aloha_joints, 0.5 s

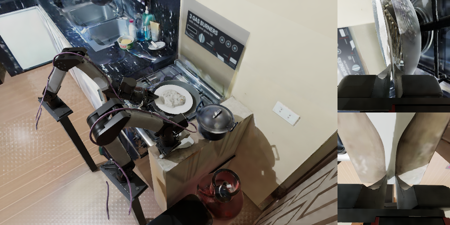R joints -14 83 39 -37 -2 -5, 199 -360 10, 15 -2 -99, -17 -99 -1, 18. L joints -50 127 68 35 -5 87, 405 -102 56, 65 -64 -40, -29 28 -92, 6. Camera -155 -727 926, 47 44 -77, 69 -73 0
[-0.881, 2.216, 1.188, 0.608, -0.094, 1.523, 0.07, -0.251, 1.441, 0.673, -0.652, -0.026, -0.085, 0.21]

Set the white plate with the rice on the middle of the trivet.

[-0.882, 2.211, 1.196, 0.620, -0.095, 1.524, 0.00, -0.246, 1.437, 0.668, -0.644, -0.021, -0.085, 0.00]
